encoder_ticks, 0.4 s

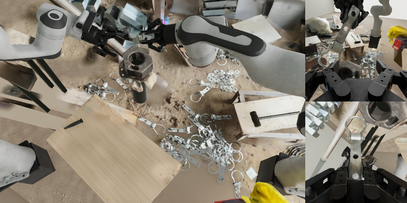R joints -1 26 -12 -87 85 159 10, 452 55 608, 20 89 -41, -84 -6 -54, 23. L joints 34 8 -13 -116 -79 122 68, 448 168 547, -18 -90 -41, -98 17 5, 78. Camera -164 -17 1311, 42 3 -91, 5 -100 -1
2042,2347,1908,1064,3018,3856,2161,23,2429,2141,1904,728,1154,3434,2826,78

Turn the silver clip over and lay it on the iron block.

2030,2344,1925,1062,3025,3862,1746,0,2400,2016,1897,603,1234,3529,2693,78
